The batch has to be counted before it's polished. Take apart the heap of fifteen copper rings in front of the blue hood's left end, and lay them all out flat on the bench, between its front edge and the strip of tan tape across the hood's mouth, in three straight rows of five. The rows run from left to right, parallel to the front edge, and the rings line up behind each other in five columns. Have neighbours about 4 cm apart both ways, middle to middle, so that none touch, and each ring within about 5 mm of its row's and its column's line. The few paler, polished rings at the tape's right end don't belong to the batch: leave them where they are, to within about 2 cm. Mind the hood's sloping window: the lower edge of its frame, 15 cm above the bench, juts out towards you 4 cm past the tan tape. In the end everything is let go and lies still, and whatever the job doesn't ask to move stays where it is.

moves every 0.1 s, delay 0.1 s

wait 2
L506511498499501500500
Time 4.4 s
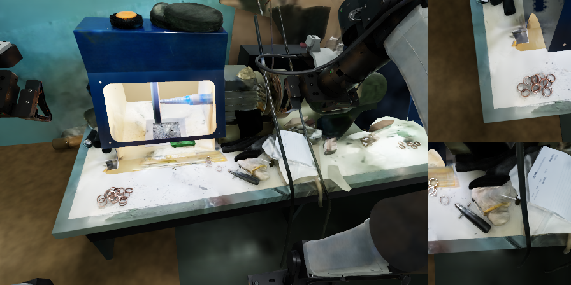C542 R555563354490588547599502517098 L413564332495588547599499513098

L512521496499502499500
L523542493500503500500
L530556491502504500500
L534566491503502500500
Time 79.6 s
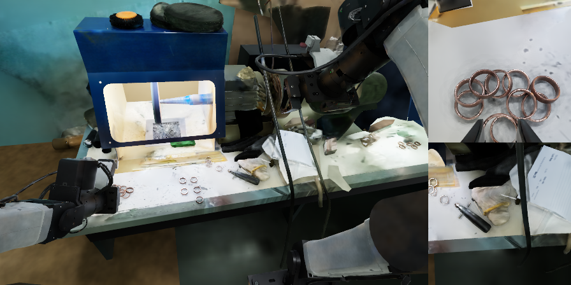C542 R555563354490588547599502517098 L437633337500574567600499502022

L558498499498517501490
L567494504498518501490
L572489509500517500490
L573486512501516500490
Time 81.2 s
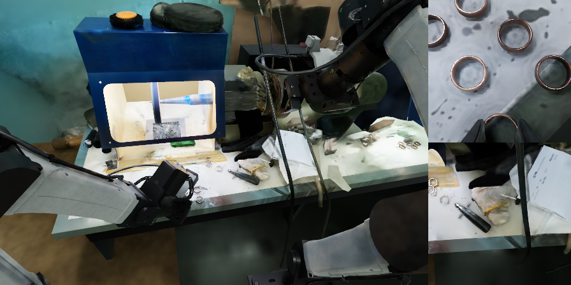C542 R555563354490588547599502517098 L487640336528581552588500452022

L508496503
L508496503
L506496503
L503496503
L502496503
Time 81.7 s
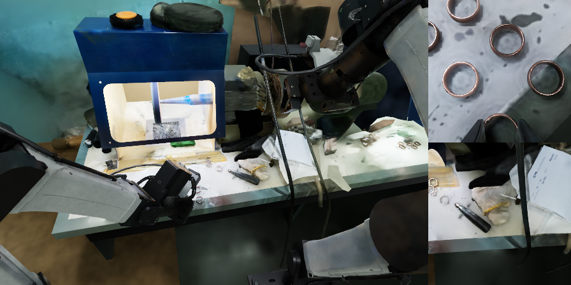C542 R555563354490588547599502517098 L489640336529581552587500451022

L501497502
L500498501
hold
hold
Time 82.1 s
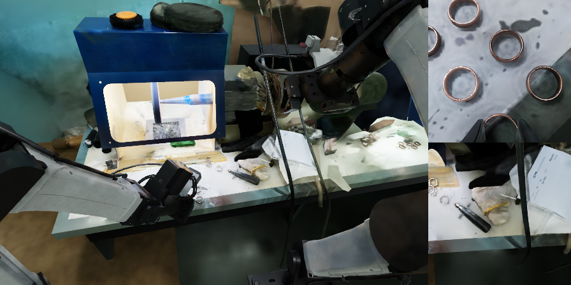C542 R555563354490588547599502517098 L489639337529580552588500452022

L500494501502500499514
L501489502503500498511
L497477503505499496507
L493466504507497494500
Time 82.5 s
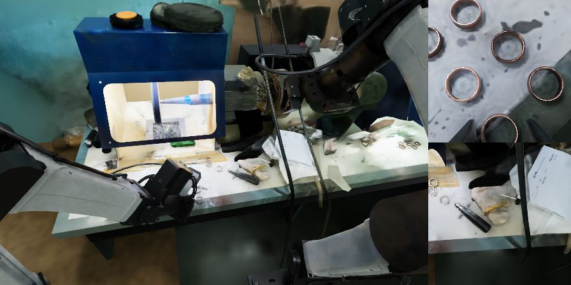C542 R555563354490588547599502517098 L489638337529580553588500452032

L475467504506489495500
L457477502504482497500
L433493500500471500500
L419506496497465501500
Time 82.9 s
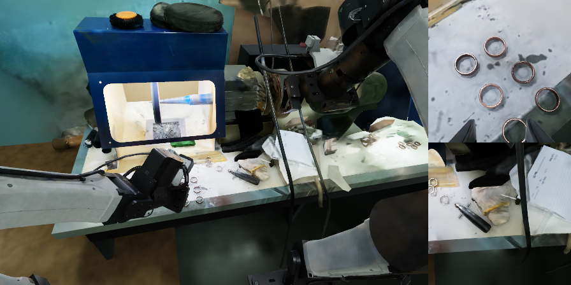C542 R555563354490588547599502517098 L481626339525574562594498465032

L412510496497461501500
L411509496498459501500
L417510494497460501500
L422513491497463502500
